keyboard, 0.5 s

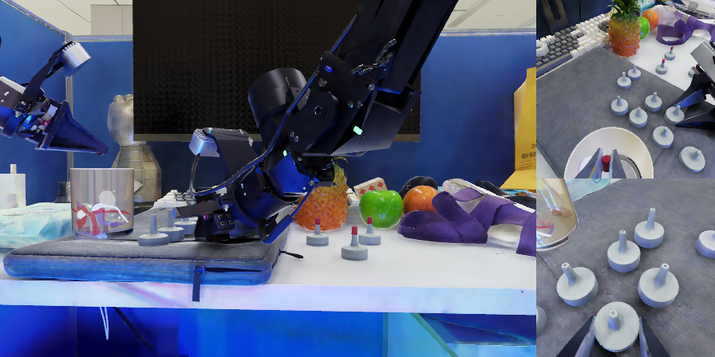R -70 83 479, -59 50 64, 73 0 68, 32. L -221 -25 506, 74 41 54, 60 -2 -80, 7. Camera 116, 0 3 100, 100 0 0

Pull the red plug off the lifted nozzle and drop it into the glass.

R> r2 z12 L> r3 z14
